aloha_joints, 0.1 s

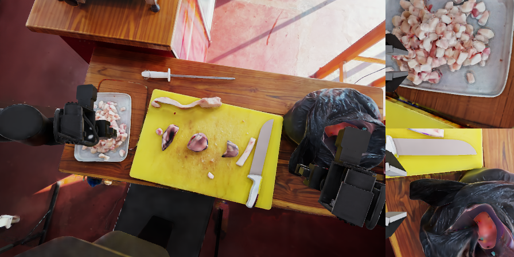R joints -145 -95 154 -121 -133 53 -66, 323 -407 186, 21 -20 -96, -3 -98 19, 53. L joints -71 77 -111 -134 142 -2 66, 243 247 76, 0 1 -100, 41 -91 0, 25. Camera 240 -70 734, 18 6 -98, 31 -95 0
[-1.238, 1.338, -1.945, -2.346, 2.480, -0.032, 1.147, 0.23, -2.534, -1.658, 2.687, -2.118, -2.321, 0.933, -1.143, 0.50]

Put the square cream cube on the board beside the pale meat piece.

[-1.237, 1.341, -1.946, -2.348, 2.475, -0.026, 1.141, 0.23, -2.534, -1.658, 2.687, -2.118, -2.321, 0.933, -1.143, 0.51]
